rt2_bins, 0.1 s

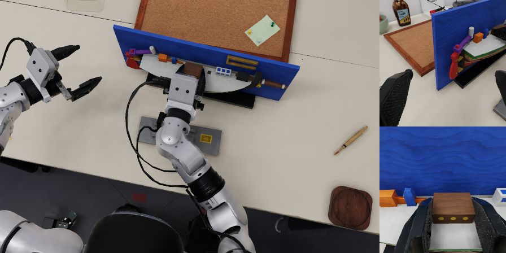R 418 7 140, 98 -5 -21, -5 -100 -1, 38. L 375 222 177, 72 -64 -26, -66 -75 1, 81. Camera 82 -54 940, 26 5 -96, 20 -98 0

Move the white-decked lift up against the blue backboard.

0 129 128 128 128 128 128 255 128 128 128 128 128 128 0
